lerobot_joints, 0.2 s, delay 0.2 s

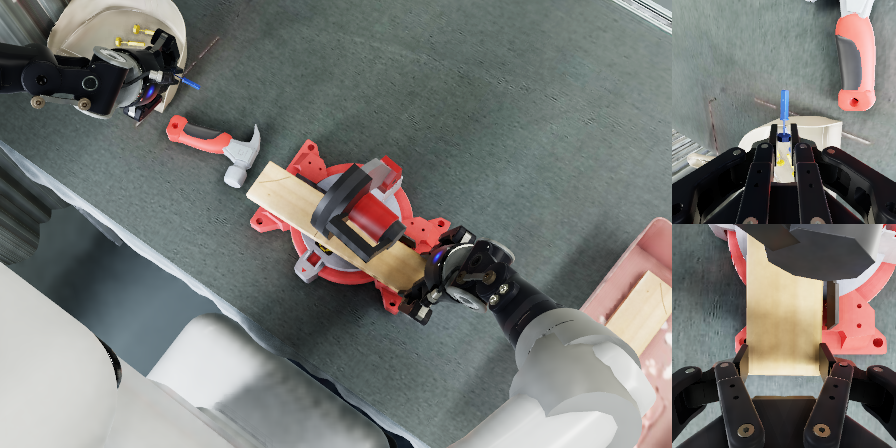R joints -86 -21 140 -76 23 -24 8, 399 -142 65, 0 33 -94, 100 4 1, 61. L joints -59 55 -94 -96 -68 -15 -48, 444 320 110, 52 11 -85, -85 -3 -53, 15. Camera 138 -179 1102, 24 16 -96, 56 -83 0
{"right_j1.pos": -85.9, "right_j2.pos": -20.8, "right_j3.pos": 140.5, "right_j4.pos": -75.9, "right_j5.pos": 22.7, "right_j6.pos": -24.0, "right_j7.pos": 7.9, "right_grip.pos": 68, "left_j1.pos": -59.5, "left_j2.pos": 55.3, "left_j3.pos": -93.6, "left_j4.pos": -96.0, "left_j5.pos": -67.8, "left_j6.pos": -15.1, "left_j7.pos": -47.9, "left_grip.pos": 17}

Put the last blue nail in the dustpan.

{"right_j1.pos": -86.8, "right_j2.pos": -19.5, "right_j3.pos": 142.4, "right_j4.pos": -76.5, "right_j5.pos": 21.2, "right_j6.pos": -22.5, "right_j7.pos": 8.3, "right_grip.pos": 22, "left_j1.pos": -60.2, "left_j2.pos": 55.1, "left_j3.pos": -94.4, "left_j4.pos": -87.1, "left_j5.pos": -68.4, "left_j6.pos": -18.0, "left_j7.pos": -46.6, "left_grip.pos": 0}
